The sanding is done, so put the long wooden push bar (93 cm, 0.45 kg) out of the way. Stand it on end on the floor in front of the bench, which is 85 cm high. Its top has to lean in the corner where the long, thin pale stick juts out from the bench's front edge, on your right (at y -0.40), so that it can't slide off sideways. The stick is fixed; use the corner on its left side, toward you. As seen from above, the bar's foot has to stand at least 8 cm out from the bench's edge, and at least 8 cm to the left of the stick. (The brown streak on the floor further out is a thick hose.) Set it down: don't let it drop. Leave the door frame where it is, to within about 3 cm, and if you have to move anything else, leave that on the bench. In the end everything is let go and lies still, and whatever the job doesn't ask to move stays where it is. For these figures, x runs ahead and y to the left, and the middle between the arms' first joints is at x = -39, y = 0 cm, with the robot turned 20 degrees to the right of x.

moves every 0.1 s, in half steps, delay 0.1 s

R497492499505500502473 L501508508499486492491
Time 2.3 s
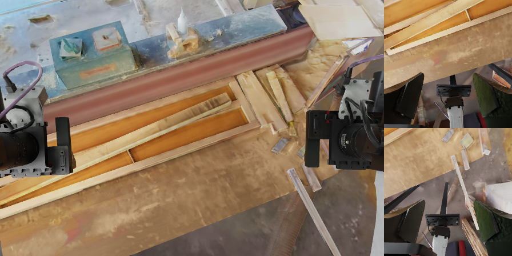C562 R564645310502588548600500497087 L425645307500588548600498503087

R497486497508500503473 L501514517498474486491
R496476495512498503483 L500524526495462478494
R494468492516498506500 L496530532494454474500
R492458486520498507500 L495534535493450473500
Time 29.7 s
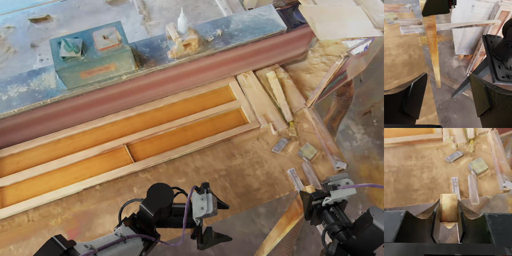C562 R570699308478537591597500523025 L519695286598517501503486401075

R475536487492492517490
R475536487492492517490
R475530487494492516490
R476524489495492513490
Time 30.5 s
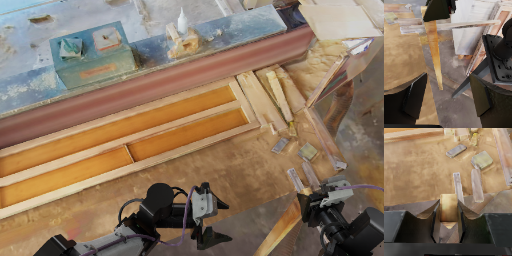C562 R569703307477538590597503523025 L519695286598517501503486401075

R478516490495494513490
R480514489497494512490
R485510491498496510490
R491506495497498508490
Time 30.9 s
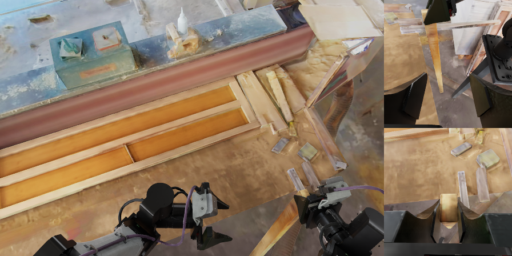C562 R567704306473538588596507526025 L519695286598517501503486401075

hold
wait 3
R507502506498504501490
R510504513
R512508519
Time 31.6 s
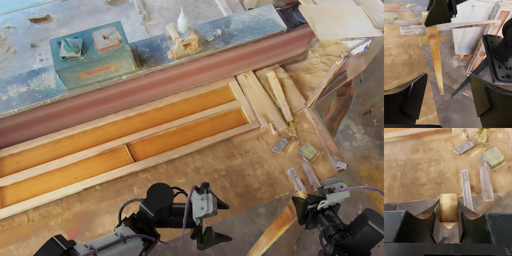C562 R566706306471539588596510527025 L519695286598517501503486401075

R516506523
R520502526501506497490
R521498528504504494490
R521498530505504491490
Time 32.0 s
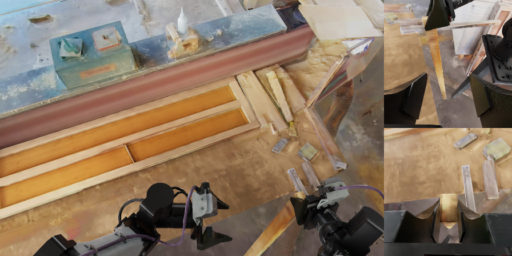C562 R566709307470540586595515526025 L519695286598517501503486401075

R521498530505504491490
R520500526503504492490
R518500523504506494490
R518500523500506496490
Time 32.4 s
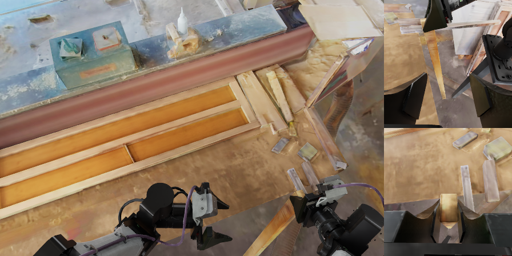C562 R567711308470540586595514527025 L519695286598517501503486401075

R518500523498506496490
R517498525498506496490
R519498525498506496490
R517498525498506496490
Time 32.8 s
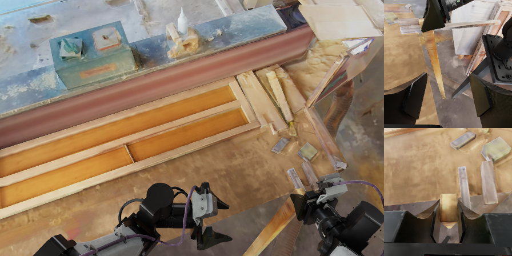C562 R568712310470541586595515526025 L519695286598517501503486401075

R518498527
R516496522
R514496518
R513494514
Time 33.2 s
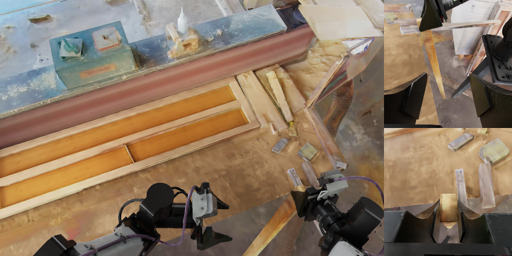C562 R569713312470541586595515526025 L519695286598517501503486401075

R512494512
R512494512
R512494512
R512494512
R508496509
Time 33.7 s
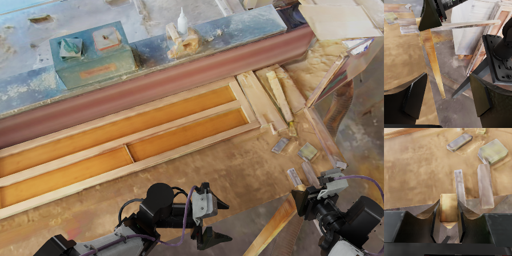C562 R569712313472542586596514525025 L519695286598517501503486401075

R507498506
hold
hold
hold
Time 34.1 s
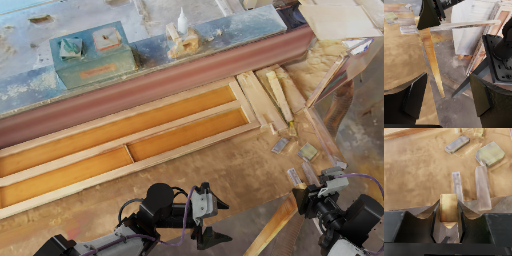C562 R570712313472542587596514524025 L519695286598517501503486401075

hold
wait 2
R503500501500500500517
R503500501500500500517
R501500502500498500515
